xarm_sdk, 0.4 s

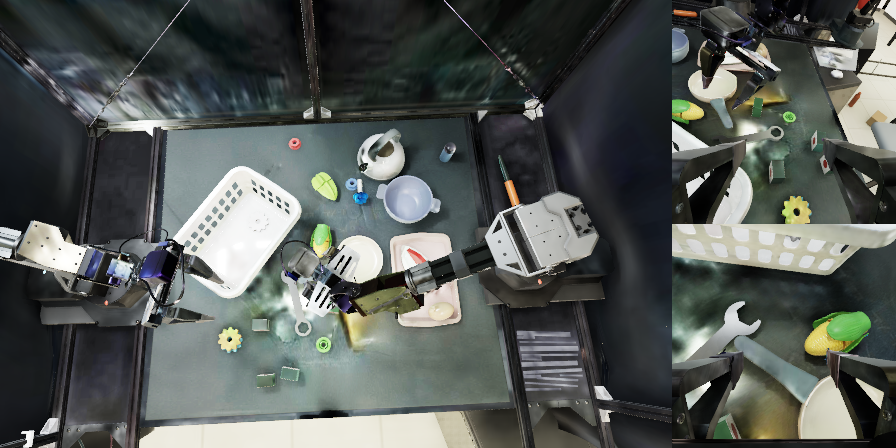R -2 10 87, 44 40 -80, 81 -57 16, 63. L -76 201 224, -23 -82 -52, -97 13 22, 64. Camera -180 -27 1003, 30 -1 -96, -5 -100 0
right.set_servo_cartesian([-2.3, 9.5, 86.8, 169.0, -35.0, 61.1])
right.set_gripper_position(840)
left.set_servo_cartesian([-75.7, 200.7, 224.4, 157.6, -55.5, -78.9])
left.set_gripper_position(850)

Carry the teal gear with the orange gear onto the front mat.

right.set_servo_cartesian([-2.4, 9.7, 87.0, 169.0, -35.0, 61.0])
left.set_servo_cartesian([-110.7, 209.5, 190.1, 168.8, -40.8, -96.0])
